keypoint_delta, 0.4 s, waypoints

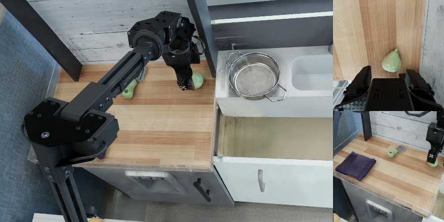R -125 629 388, 1 100 0, 18 0 98, 56. Camera 686, -24 87 43, 96 27 0

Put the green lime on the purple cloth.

R501538501500499495500499504
